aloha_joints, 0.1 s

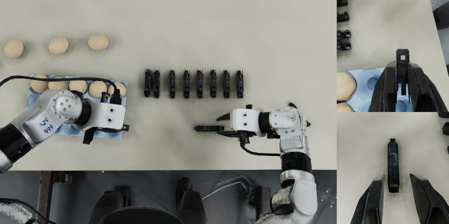R joints -43 -55 41 43 30 -25 82, 262 -183 20, 1 77 -64, 100 0 0, 28. L joints -92 73 -89 -6 -50 12 -53, 252 63 91, -11 -63 -77, -99 16 1, 13. Camera 152 -2 864, 17 -6 -98, 0 -100 6
[-1.601, 1.267, -1.549, -0.096, -0.878, 0.216, -0.920, 0.16, -0.743, -0.964, 0.708, 0.758, 0.520, -0.434, 1.438, 0.34]

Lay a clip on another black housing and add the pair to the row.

[-1.601, 1.267, -1.549, -0.096, -0.879, 0.216, -0.920, 0.00, -0.755, -0.919, 0.720, 0.845, 0.493, -0.486, 1.451, 0.33]
